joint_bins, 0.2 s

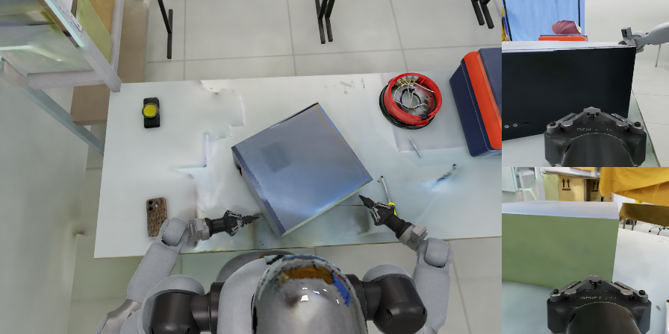R joints -105 67 62 95 20 10 -64, 312 -346 62, 75 59 -31, 62 -79 1, 0. L joints 94 -50 -18 -103 -17 -14 55, 254 39 61, 17 -95 -24, -98 -18 0, 0. Camera 65 59 1228, 31 -1 -95, -5 -100 -1

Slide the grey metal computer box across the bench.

128 128 127 128 127 128 128 0 127 126 130 128 130 129 127 0
